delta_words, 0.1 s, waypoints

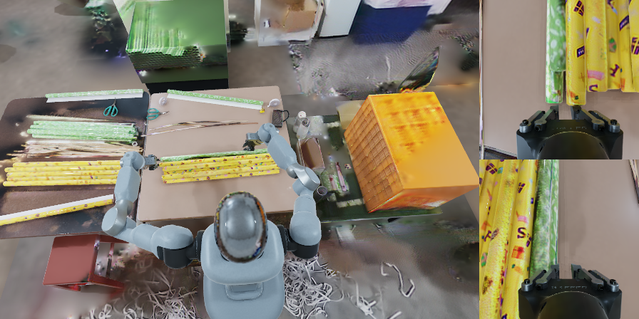R 8 1413 801, -43 88 18, -10 -24 96, 20. L -519 1415 704, 15 89 43, 9 42 -90, 20. Camera 1435, -1 89 45, 100 1 0

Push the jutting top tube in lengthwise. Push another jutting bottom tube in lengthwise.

R right 1 down 1 near 1 tipaway 0 L right 11 away 2 cw 1 tipright 1 close 1
